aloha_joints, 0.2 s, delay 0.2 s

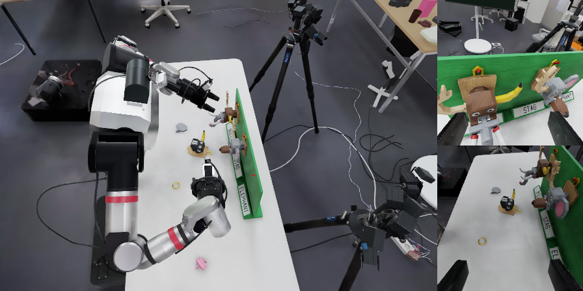R joints -5 -63 -11 -119 66 -78 22, 246 -201 339, -2 81 -58, 100 -2 -7, 87. L joints 17 61 -8 -136 -17 15 17, 328 230 301, 84 -39 -38, -33 -92 20, 87. Camera 231 -695 1285, 7 57 -82, 99 -13 0
[0.291, 1.068, -0.144, -2.371, -0.290, 0.268, 0.297, 1.00, -0.092, -1.092, -0.185, -2.074, 1.144, -1.365, 0.379, 1.00]

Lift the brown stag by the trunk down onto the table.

[0.120, 1.057, -0.281, -2.365, -0.227, 0.548, 0.307, 1.00, -0.092, -1.092, -0.185, -2.074, 1.144, -1.365, 0.379, 1.00]
